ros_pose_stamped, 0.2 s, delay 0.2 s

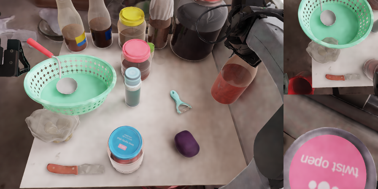R 422 -367 315, 39 -62 -68, -84 -54 2, 62. L 272 261 407, 46 -2 -89, 0 -100 1, 98. Camera -1 -13 718, 55 -4 -83, -2 -100 4
right_pose: {position: {x: 0.4220, y: -0.3673, z: 0.3151}, orientation: {x: 0.807, y: -0.434, z: 0.348, w: 0.200}}
right_gripper: {position: 0.0625}
left_pose: {position: {x: 0.2718, y: 0.2612, z: 0.4072}, orientation: {x: 0.971, y: 0.000, z: 0.239, w: 0.008}}
left_gripper: {position: 0.0982}

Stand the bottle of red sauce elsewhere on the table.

right_pose: {position: {x: 0.4787, y: -0.3541, z: 0.3140}, orientation: {x: 0.809, y: -0.433, z: 0.344, w: 0.200}}
right_gripper: {position: 0.0213}
